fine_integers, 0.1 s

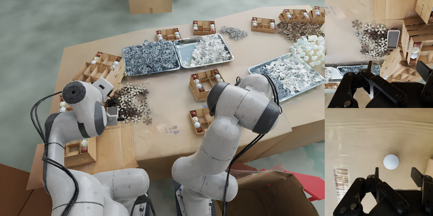R 386 -545 70, 0 1 -100, -17 99 1, 68. L 347 230 387, 45 1 -89, -2 100 0, 88. Camera -158 -11 1125, 54 -2 -84, -7 -100 -2
38581,-54515,7007,2610,-31276,-152,6766,34699,23041,38666,-263,26698,131,8760

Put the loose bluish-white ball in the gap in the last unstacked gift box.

38215,-54769,6689,2687,-31316,-72,6828,34699,23038,38669,-262,26698,131,8760
